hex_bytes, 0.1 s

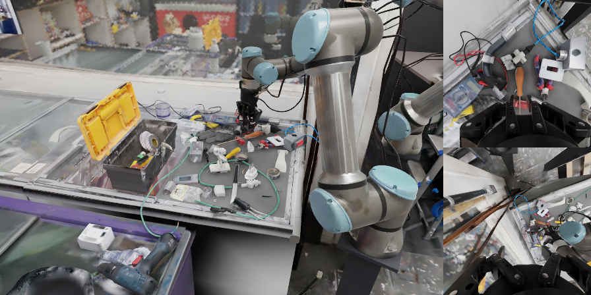R 412 290 1292, -42 87 27, -56 -1 -83, 88. L 114 637 1196, 0 100 0, 60 0 -80, 34. Camera 708, 0 53 85, 100 0 0

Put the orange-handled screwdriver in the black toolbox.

80080080080080080000081080184880080080099B
